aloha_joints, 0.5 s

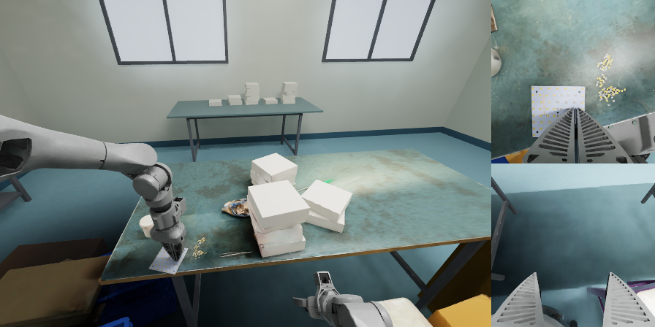R joints -67 0 0 -102 -1 -55 1, 438 -224 -193, 50 1 -87, 1 -100 0, 119. L joints -50 46 130 -86 -138 51 30, 484 270 17, 0 0 -100, -20 -98 0, 2. Base. Camera 44 27 655, 86 0 -50, -1 -100 0
[-0.868, 0.809, 2.275, -1.493, -2.402, 0.895, 0.530, 0.01, -1.165, 0.009, -0.003, -1.777, -0.015, -0.962, 0.011, 0.99, 0.000, 0.000, 0.000]

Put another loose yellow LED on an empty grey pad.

[-0.866, 0.806, 2.278, -1.487, -2.406, 0.900, 0.530, 0.12, -1.165, 0.009, -0.003, -1.777, -0.015, -0.962, 0.011, 0.99, 0.000, 0.000, 0.000]
